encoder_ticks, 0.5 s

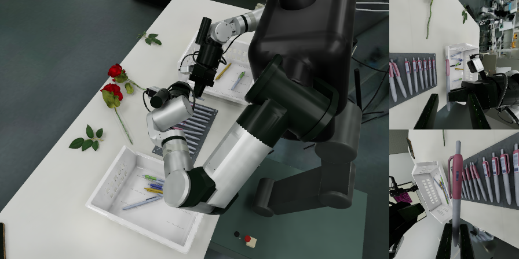R joints -26 -46 31 -110 -77 54 -38, 271 -51 186, 5 74 -67, -33 -62 -71, 10. L joints -39 52 -44 -113 74 36 43, 307 7 235, 18 -80 -58, -2 -59 81, 44. Camera 38 609 1007, 19 -52 -84, -94 -35 0
1753,1524,2401,797,1176,2661,1613,10,1607,2641,1542,761,2893,2455,2539,44

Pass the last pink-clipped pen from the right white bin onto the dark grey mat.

1721,1540,2413,772,1097,2627,1426,0,1607,2641,1542,761,2893,2455,2539,46
